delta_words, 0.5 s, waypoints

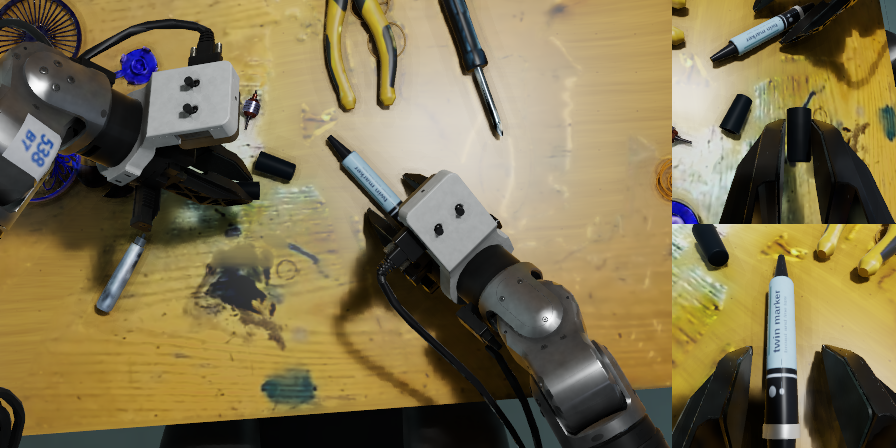R 62 707 73, -57 58 58, 72 1 70, 38. L -61 643 77, 70 66 -26, 1 -38 -93, 13. Camera 721, 2 100 7, 100 -2 0

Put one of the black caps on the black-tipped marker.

R left 4 down 5 away 6 tipaway 1 close 1 L left 1 up 6 away 6 tipaway 2 tipright 1 close 13
